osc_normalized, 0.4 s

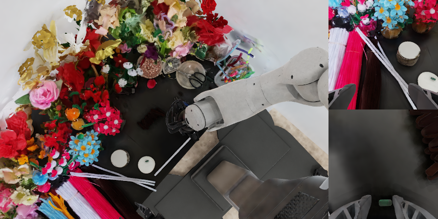R 289 -27 17, 13 29 -95, 92 -40 0, 27. L 223 283 164, 69 -7 -72, -9 -100 0, 61. Camera 305 36 1269, 5 -5 -100, -75 -67 0

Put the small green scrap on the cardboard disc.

[0.001, -0.002, -0.024, 0.000, 0.000, 0.000, 0.35, 0.000, 0.000, 0.000, 0.000, 0.000, 0.000, -0.50]
